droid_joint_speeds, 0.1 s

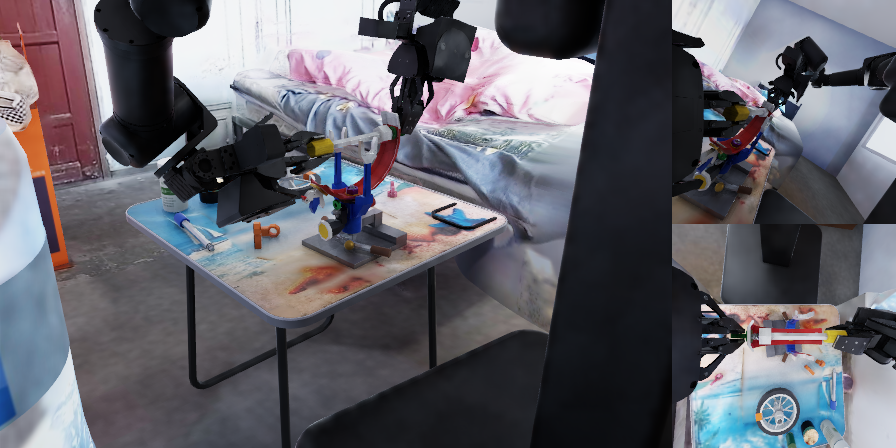R joints -68 -48 88 -127 -47 70 24, 338 -108 198, 1 24 -97, 100 -6 -1, 7. L joints -64 31 -127 -52 -36 -66 62, 351 75 189, -6 -100 0, -51 3 -86, 24. Camera -349 657 461, 69 -61 -40, -66 -75 0

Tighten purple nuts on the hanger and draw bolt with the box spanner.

[0.00, 0.00, 0.00, 0.00, 0.00, 0.00, 0.00, 1.00, 0.00, 0.00, 0.00, -0.03, 0.05, 0.02, -0.05, 1.00]
